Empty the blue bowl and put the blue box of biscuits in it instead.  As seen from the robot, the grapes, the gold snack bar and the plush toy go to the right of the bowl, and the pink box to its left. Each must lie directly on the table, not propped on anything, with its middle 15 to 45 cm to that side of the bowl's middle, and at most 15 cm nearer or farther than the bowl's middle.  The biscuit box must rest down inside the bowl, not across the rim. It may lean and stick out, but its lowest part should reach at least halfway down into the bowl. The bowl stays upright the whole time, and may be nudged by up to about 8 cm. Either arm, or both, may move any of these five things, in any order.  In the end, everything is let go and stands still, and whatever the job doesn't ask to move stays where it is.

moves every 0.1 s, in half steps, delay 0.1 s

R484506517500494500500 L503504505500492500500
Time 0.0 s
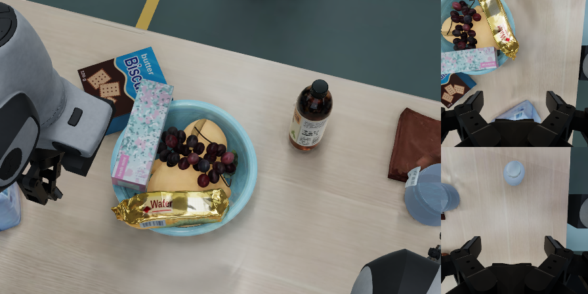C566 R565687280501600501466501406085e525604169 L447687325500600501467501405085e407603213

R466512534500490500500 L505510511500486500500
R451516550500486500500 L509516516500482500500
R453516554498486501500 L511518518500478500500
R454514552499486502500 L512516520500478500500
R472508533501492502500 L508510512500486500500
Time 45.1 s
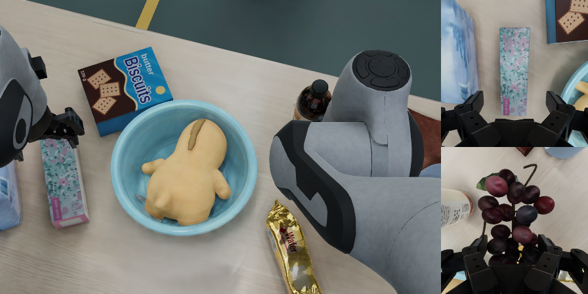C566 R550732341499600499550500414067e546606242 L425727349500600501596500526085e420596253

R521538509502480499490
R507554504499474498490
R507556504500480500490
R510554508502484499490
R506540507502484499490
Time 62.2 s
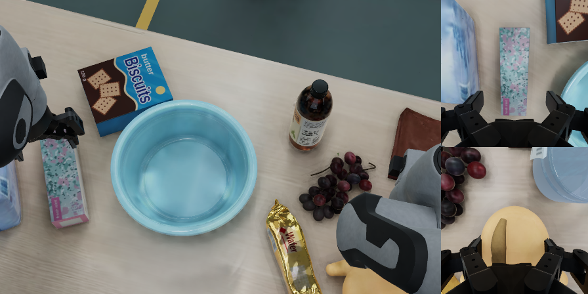C566 R574752318499600500597501474071e555607240 L425727349500600501596500526085e420596253

R502510501499498498515
R501504502499498498515
R500502500500500500515
R502502499500500500509
hold
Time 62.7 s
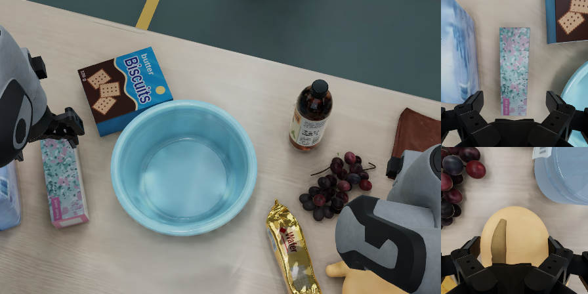C566 R575753319500600500597500475085e555607240 L425727349500600501596500526085e420596253

hold
hold
R502474499
R502448501
R500424500500498500500
R497424497500494500500
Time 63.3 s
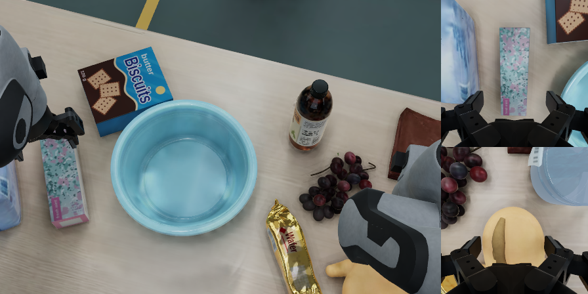C566 R575744319500600500597500476085e552604236 L425727349500600501596500526085e420596253

R497432495501494502500
R499456496
R499454498502490499500
R498444501504480499500
R498424499504478501500
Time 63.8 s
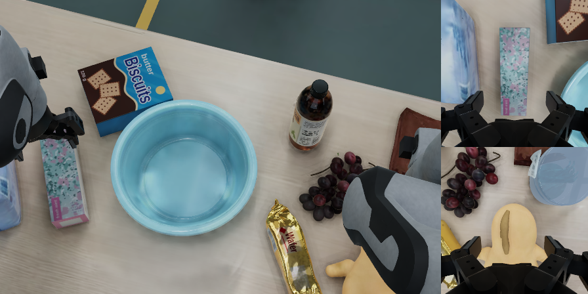C566 R575729319501600502599500486085e545599226 L425727349500600501596500526085e420596253

R498446494502486501500
R499454496502486499500
R500448500502480499500
R499424498504478501500
R499442496502486501500
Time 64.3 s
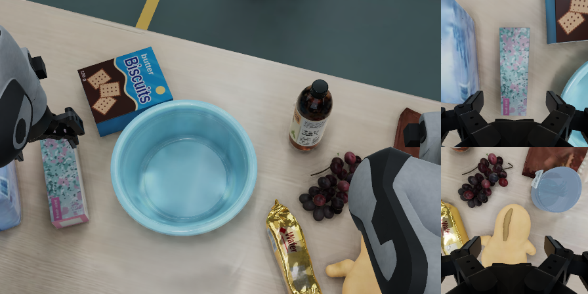C566 R575712319500600505600499504085e538597217 L425727349500600501596500526085e420596253

R496454501502484501500
R492450508504476499500
R490430509504476501500
R478434510504472501460
R469446523506466500460
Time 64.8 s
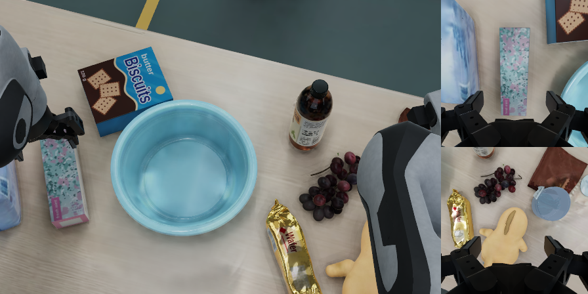C566 R572696322499600510596498528077e534596210 L425727349500600501596500526085e420596253

R479470520504478501460
R471482522502480501460 L500502506500506500500
R462488535504470499460 L501504510500512500500
R462490535504478499460 L501504510499508498500
R463500533504482501460 L499506513501512498500
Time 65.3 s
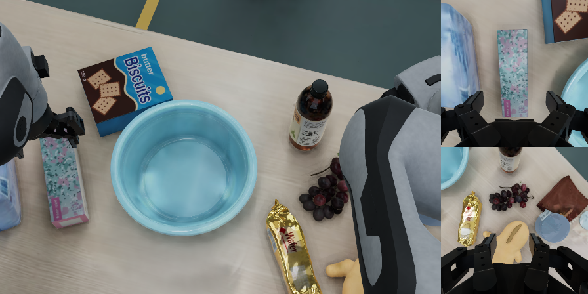C566 R563691329497599513588496547036e534596211 L425727351500600500598500521085e420596255

R464512535504478501464 L501506518503520497500
R445516550506476500473 L504510522503522495500
R445518550504478499482 L504510522501522496500
R454518546504478499491 L501508520501520498500
R455520547504478499500 L501508520503520497500
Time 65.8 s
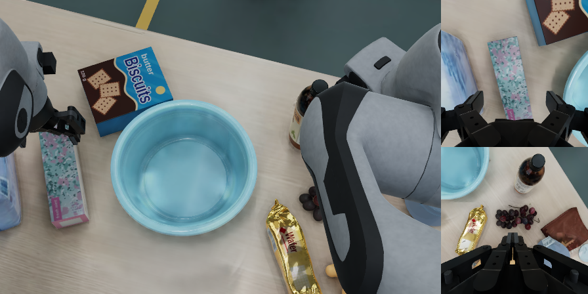C566 R551695340495599515576494565001e536597217 L425729355503600502600497501085e420596259

R468514534504486499500 L502508514503514497500
R465514532504486499500 L502508516501514496500
R460516538504480499499 L503506518501520498500
R447522550504478499499 L504508524503522497500
R466516536502486499499 L502508514501514498500
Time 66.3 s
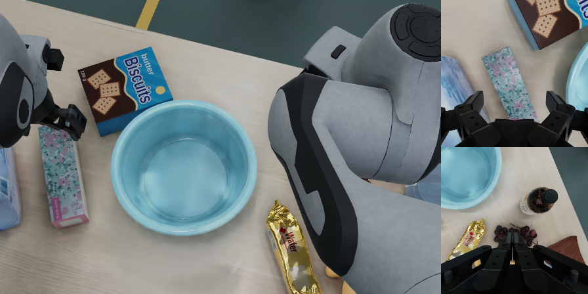C566 R539700350492598518563491577001e538599226 L425730360505600503598496483085e420597264

R472512533504486499499 L502508514501514496500
R460514538504480499499 L501506518501520498500
R445522548504478499499 L502508522503522495500
R464518537502486499499 L502508514501514498500
R472512535504486499499 L502506514501514498460
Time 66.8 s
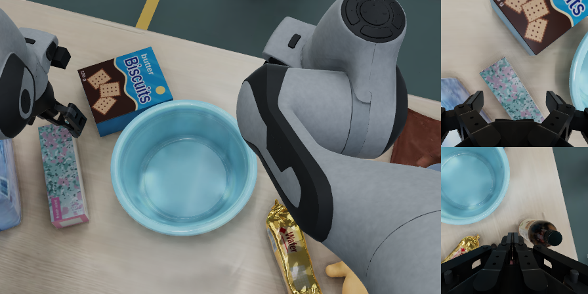C566 R529705360490598519550489586001e540603236 L426732364508600503595494468085e419598268

R460514538504480499499 L501506518501520498460
R445522548504478501499 L502508522503522497460
R464516537502486499499 L500508515501514498460
R472512535504486499499 L502506514501514498460
R459512538504480499499 L501506518503520497460
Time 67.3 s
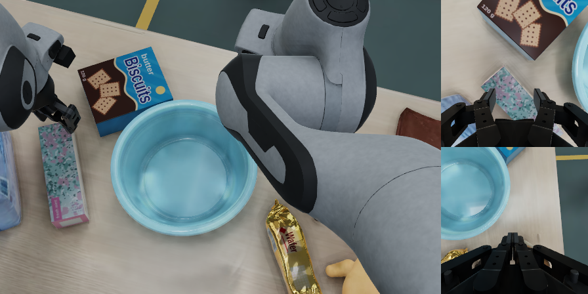C566 R520708369487597520535485593001e542608246 L426733367509600503588493452043e419600272

R443522549504478501499 L502510522503522495460
R466518536502486499499 L500508515501514496466
R472514535504486499499 L502506514501514498476
R460512538504480499499 L503506518501520498485
R443522549504478499499 L502508522501522498494
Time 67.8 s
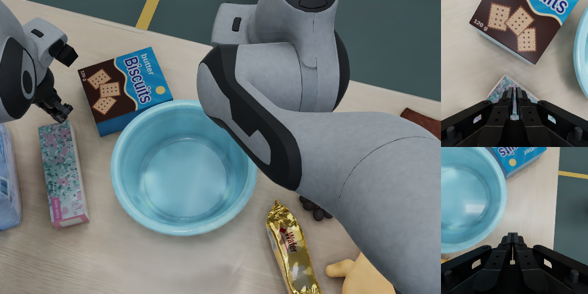C566 R508713379484596521517482597001e542615255 L426735372512599503577493437002e419601276

R464520535502486499499 L500508516501514498500
R472518533502486499499 L502506514501514498500
R466518534504480499499 L504506514501520496500
R448530545504476499499 L502508522501522496499
R464526535502484499499 L498508517501514498499
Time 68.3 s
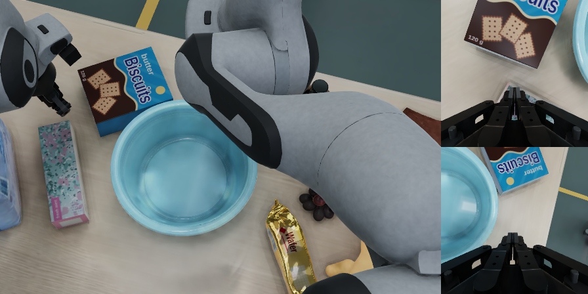C566 R496720388480596521499479598001e540625265 L426737376515599502565492424002e418603281

R472522533502486499499 L502506514501514498499
R468524534504480499499 L504506515503520495499
R453540540504478499499 L502508522503520495499
R467532532502484499499 L500508516501514498499
R475526530502486499499 L503506512501514498499
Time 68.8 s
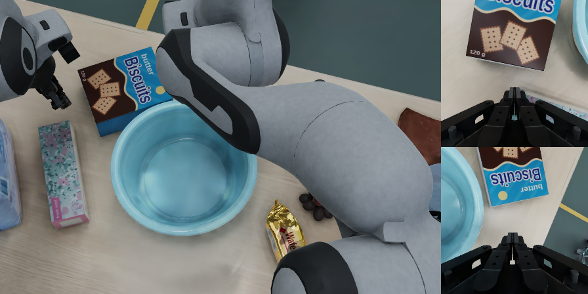C566 R487729397477595520484476596001e537638275 L426738380517599501552492415002e417605285

R476524527502482499499 L504504514501516498499
R468534527502484499499 L500506515501512498499
R473532524502488499499 L499506513499510498499
R484514519504490499499 L502504508499508498499
R489508513502492499499 L502502506501506498499
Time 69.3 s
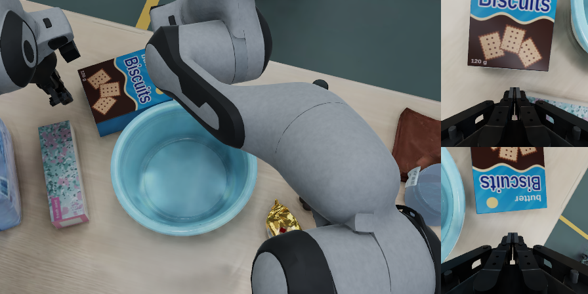C566 R481735403475595519471474592001e533650280 L427739383518598500542492410002e417607288

R491512511500494500499 L502504506502506499499
R490514509500494500499 L501504504
R490510509 L502504506500502500499
R492508508502496499499 L499502504499504498499
R492508508502494499499 L501502504
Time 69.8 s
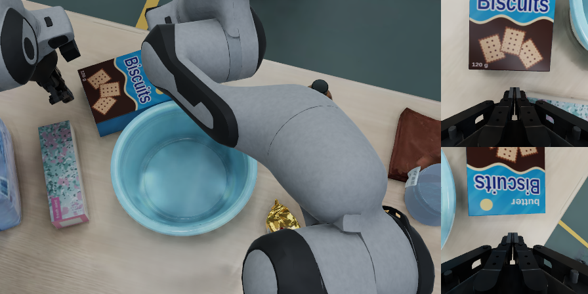C566 R478738405474595519466473590001e531655281 L427739384518598499538492408002e417607289

R492510508 L501502504501502498499
R495506505 L503502503
hold
hold
hold
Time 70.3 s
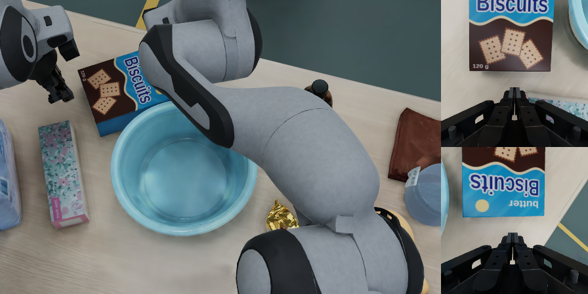C566 R477740406474595519465473590001e530658282 L427739384519598500537492408002e416608289

hold
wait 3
R498504501 L501506502
R498510499 L501512502
R496516501 L501516504
R496516501 L501512504
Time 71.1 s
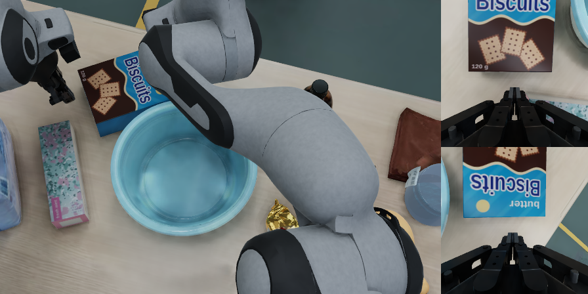C566 R477741405474595518465473590001e530659282 L427742384519598500537492408002e416608291

R495514503 L503510503
R497512503 L503512503
R497514503 L503514503
R497514503 L501512504
R497514503 L501510504
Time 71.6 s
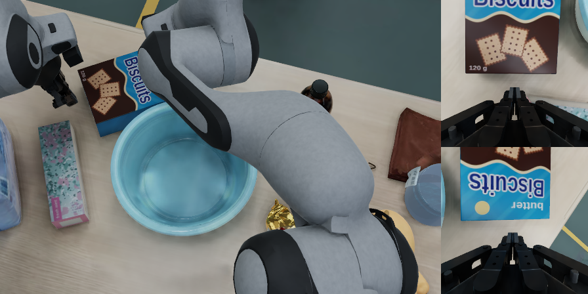C566 R476745405474595518465473590001e529661283 L427745385519598500537492408002e416610293

R497514503 L503512503
R497516503 L503514503
R497514503 L503512505
R497512503 L503512505
R498512501 L503512503
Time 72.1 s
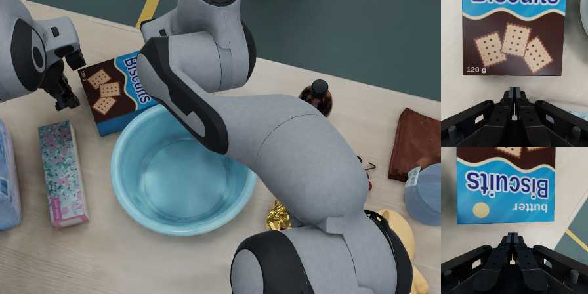C566 R475748405474595518465473590001e528663283 L428748385519598500537492408002e416612295

R498516501 L504514501
R498516501 L502512501
R498516501 L503512503
R499514502 L503512503
R496514501 L503514503
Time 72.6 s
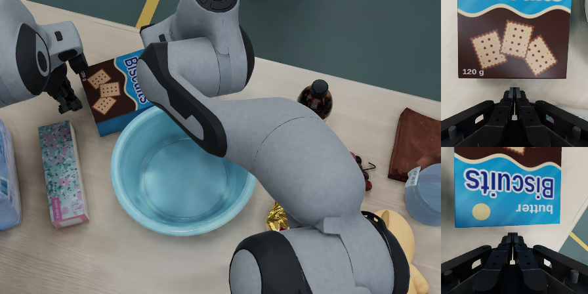C566 R475752405474595518465473590001e528665283 L428752385519598500537492408002e416613297

R497514503 L503512503
R499508502 L503506503
hold
hold
hold
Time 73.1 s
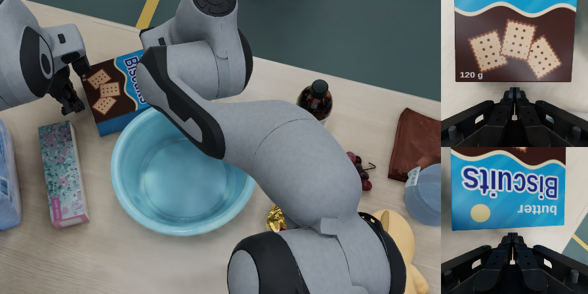C566 R474753405474595518465473590001e527666283 L429753386519598500537493408002e416614298

hold
R491500498 L509498504
R482500495 L516498506
R479500491 L521500509
R483500492 L517502508
R485500492 L515502508
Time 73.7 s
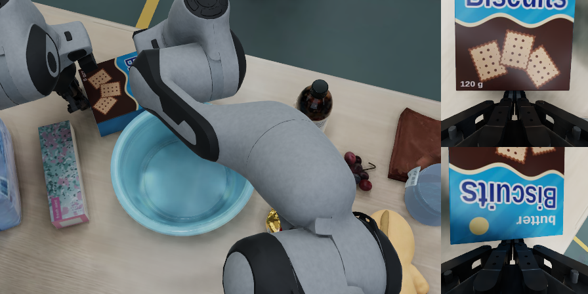C566 R471753404475595519465473590001e526665283 L432753387520598500537492408002e417614299

R478500489 L519502509
R481496491 L517498508
R481492491 L517494508
R479468493501498504499 L515470510504500501499
R479448493503498505499 L515446510507500502499
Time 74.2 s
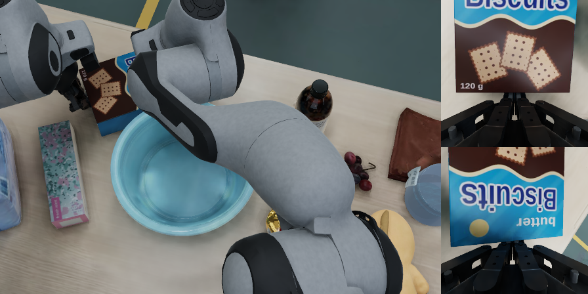C566 R471751405476595521465472589001e527662283 L432752388519598500537493408002e418613297

R479428491506498507499 L515422508509500504499
R478424489508498508499 L514418507511500503499
R477436492508498508499 L512430507511500503499
R478448489504498507499 L514442507509500502499
R478476489 L516470504
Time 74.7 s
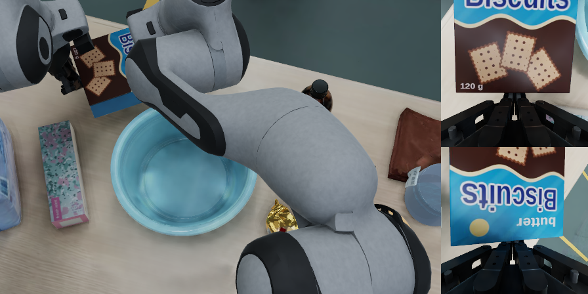C566 R471733406473592528466463586001e530652280 L432733389515598508537502407002e419607288

R480494489 L516490506
R478504487 L514502505
R479502491 L514498507
R479498491 L515496508
R479498491 L515496508
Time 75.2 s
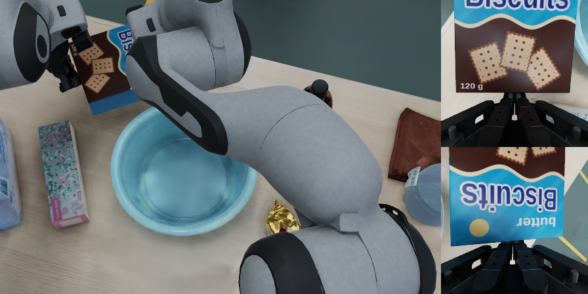C566 R471732406472592528466463586001e531648279 L432733389515599508538502407002e419605284

R479498491 L515496508
R479498491 L515496508
R487478483497502503499 L516474500500504500499
R497458474495504503499 L519454493498506499499
R513444447488510501499 L531436475489512497499
R525448425482514501499 L540440462484518496499
R528476420484514500499 L544470457485516498499
R524498427486512502499 L543494459489512499499
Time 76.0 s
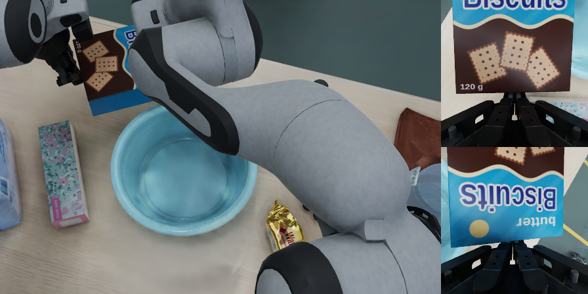C566 R478721394476595522475472593001e535636273 L437721381517599497527492404002e420602279

R519512431488512501499 L542508457489512499499
R505504457492506502499 L529502476495508497499
R504496455494506502499 L529496476495508497499
R512502445490510503499 L534502466491510496499
R523508425488512501499 L546506454487512497499
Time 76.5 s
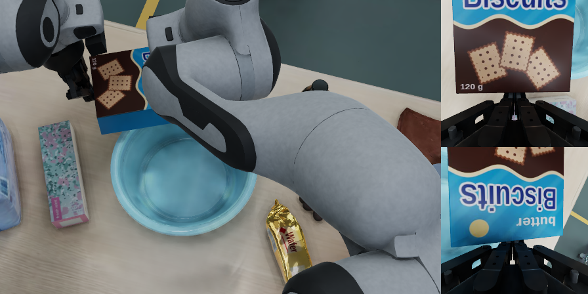C566 R485724381479597515484481597001e539626266 L444723371517598487517484403002e421601276

R510500454493506504499 L534502474495508497499
R505500457492506502499 L531500475495506497499
R508504446490510503499 L534502464491510496499
R522504428488512501499 L548504454489512497499
R508498454494506502499 L534500474495506497499
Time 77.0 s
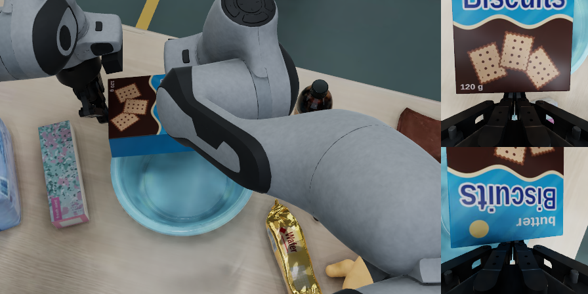C566 R494725367481598509493490599001e541618259 L451724362517596477508475403002e423601275

R504500460494506502499 L530502473493506498499
R507504448490510503499 L534504464491510498499
R522504428488512501499 L550506453489514497499
R511496456492506502499 L538504473493508498499
R500508461492508502499 L529512478491508496499
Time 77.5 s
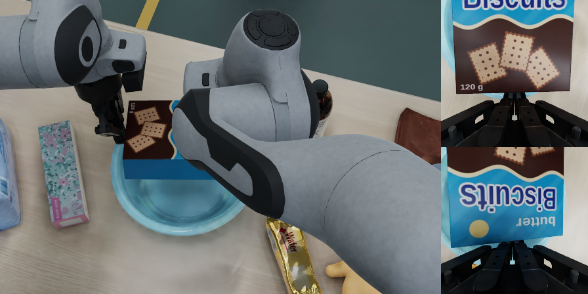C566 R501726355483599503501497600001e542612251 L458725353515594468499468405002e424601276

R503522451488514501499 L530524473489512497499
R509522450488512501499 L538526473489510497499
R498530478496504501499 L527536491495504497499
R484538500 L511540503
R480550501 L509548502
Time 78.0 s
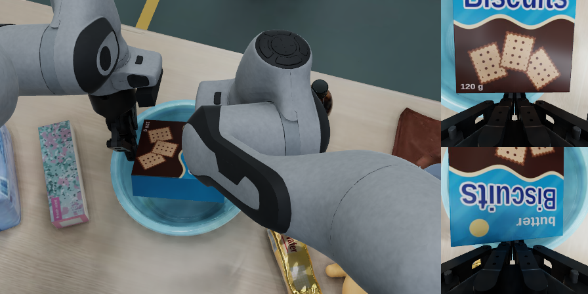C566 R504733347484599498508504600001e543610250 L461733349514591461493462408002e425603280

R485540500 L515538500
R485520500 L515520500
R484516500 L513516501
R483518498 L513518501
R484518500 L513518501
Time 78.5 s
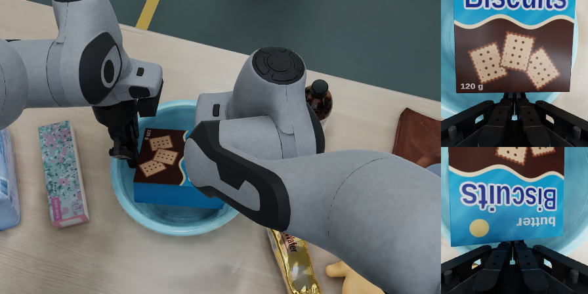C566 R504741347484599498508504600001e544614254 L461741349514591461493462408002e426605285

R484514500 L513514501
R484512500 L513512501
R484514500 L513514501
R484514500 L513514501
R484506500 L512508499
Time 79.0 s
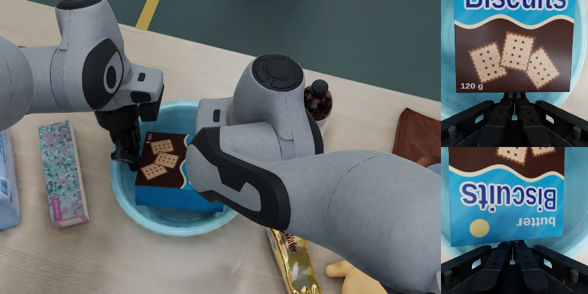C566 R504745347484599498508504600001e544615256 L461744349514591461493462408002e426607287

R484500500 L512502499
R484498500 L512498499
R483498498 L512498499
R483498498 L512498499
R483498498 L512498499
R484498500 L512498499
R484498500 L512498499
R491498498 L504498501
R499498498 L496498501
R508498498 L488498501
R514498496 L482500501
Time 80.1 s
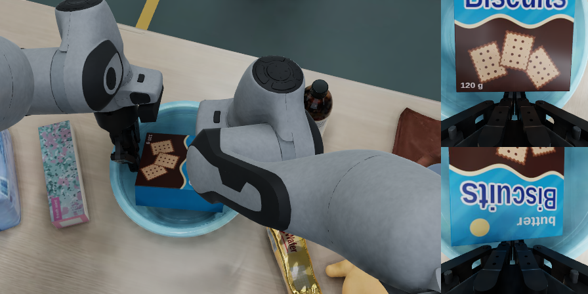C566 R505745347484599498508503600001e544615255 L460744349515591461493462408002e426606287

R514476496 L484478500
R509454495 L487454499
R510422491 L487420497
R513408488 L478406496
R521402484499500502540 L471402491498500501540
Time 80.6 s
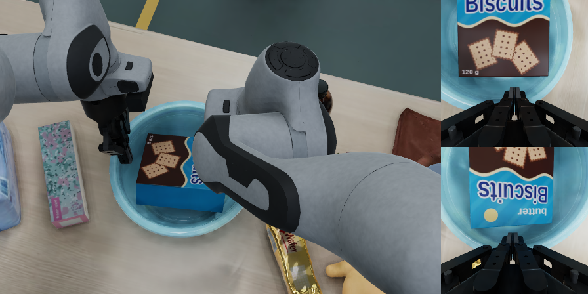C566 R509728346483599499508503600003e543609246 L456728349515591462493462408003e424602277

R524404481499500502540 L468404488498500501540
R524406475498500501540 L464406483501502502540
R523406471498500501540 L460406482501502502540
R521408471498498501540 L459410480498500501540
R524414473499498502540 L462414481498500501540
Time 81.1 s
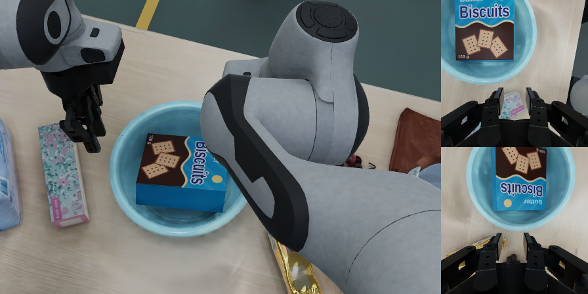C566 R515705342484599498508503600039e539601232 L448705345515591461493462408041e422597262

R517436479499500502540 L470436487501500502540
R512452484499500502538 L478452489501500502536
R504480493498500501530 L488482495498500501527
R499494498500500500521 L494496500498500501518
R498504499500500500513 L498504501501502502509
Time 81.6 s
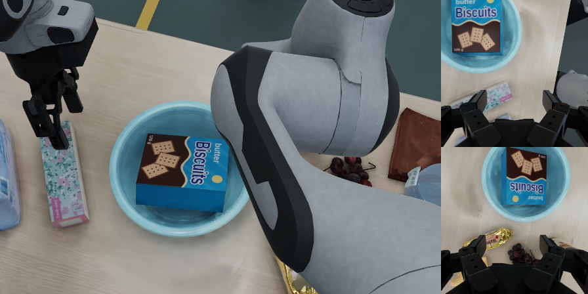C566 R518694339483599498509504600081e535598224 L443694343515591461493462408085e421596255

R499504498
hold
L496500499
L496500499
hold
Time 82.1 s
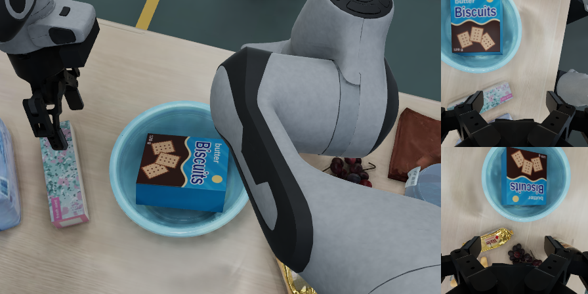C566 R518694338483599498509504600085e535598224 L443694343514591461492462408085e421596255

hold
hold
hold
hold
hold
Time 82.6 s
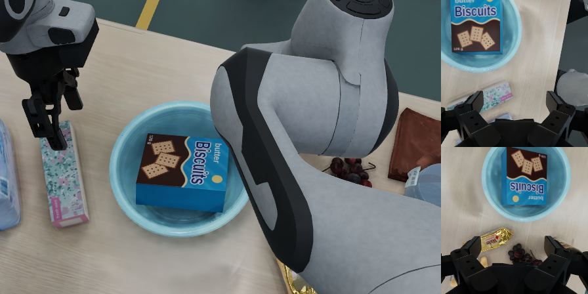C566 R518694338483599498509504600085e535598224 L443694343514591461492462408085e421596255

hold
hold
hold
hold
hold
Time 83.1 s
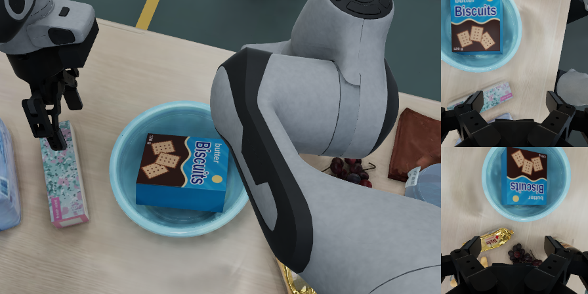C566 R518694338483599498509504600085e535598224 L443694343514591461492462408085e421596255

done
